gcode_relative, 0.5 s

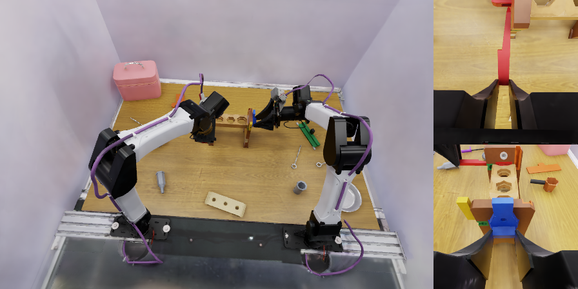R 418 -103 127, 1 99 -16, 100 -1 0, 34. L 307 95 134, 49 -1 -87, -1 -100 1, 16. Camera -171 36 843, 54 2 -84, 6 -100 2

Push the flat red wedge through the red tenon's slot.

T1 G91 G1 X0.0 Y0.0 Z0.0 A0.0 B0.0 C0.0 S0.0
T2 G91 G1 X1.0 Y0.7 Z-1.0 A0.0 B0.0 C0.0 S0.0
